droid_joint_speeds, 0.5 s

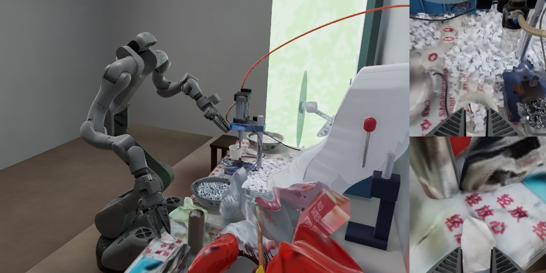R joints -75 -23 36 -109 52 -55 -23, 408 -623 22, 56 -37 -74, -58 -81 -3, 32. L joints 84 40 -16 -157 -87 59 55, 406 216 181, 72 -9 -69, -11 -99 1, 23. Camera 989 -1727 877, -33 88 -34, 94 35 0

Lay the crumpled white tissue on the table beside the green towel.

[0.00, 0.00, 0.01, -0.01, 0.00, -0.01, 0.00, 0.61, 0.00, 0.00, 0.00, 0.00, 0.00, 0.00, 0.00, 0.81]
